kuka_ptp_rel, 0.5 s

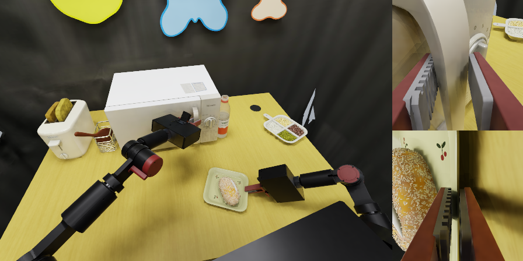R joints 82 -69 -67 -105 71 85 24, 355 -316 20, 46 63 -63, -36 -51 -78, 5. L joints -125 -120 142 -56 -9 28 -3, 608 -209 175, 51 -80 -32, -84 -54 0, 19. Torso joints 481. Base. Head -20 43. Camera 102 -22 638, 68 -25 -69, -36 -93 -1

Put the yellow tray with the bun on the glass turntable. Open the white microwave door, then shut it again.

R: PTP_REL {A1 -0.84, A2 0.19, A3 1.58, A4 -1.76, A5 1.37, A6 0.74, A7 1.28}
R: GRIP(0.0)
L: PTP_REL {A1 1.82, A2 3.61, A3 2.68, A4 -7.16, A5 -3.43, A6 3.10, A7 1.47}
L: GRIP(0.0)
